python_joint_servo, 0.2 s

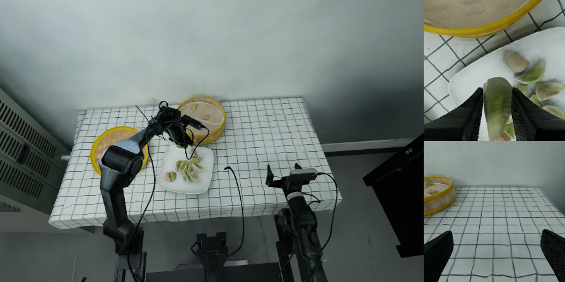R joints -3 -1 2 -1 18 1, 179 -295 158, 96 -2 -27, -2 -100 2, 99. L joints -27 112 -87 -4 63 12, 358 94 96, 7 -6 -100, -63 -78 0, 29. Camera -176 -9 916, 55 -3 -83, -8 -100 -2
right.servo_j([-0.044, -0.014, 0.036, -0.022, 0.318, 0.009])
right.gripper.move(0.099)
left.servo_j([-0.479, 1.952, -1.524, -0.070, 1.092, 0.215])
left.gripper.move(0.029)

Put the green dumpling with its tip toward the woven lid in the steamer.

left.servo_j([-0.460, 1.998, -1.711, -0.067, 1.132, 0.164])
left.gripper.move(0.024)
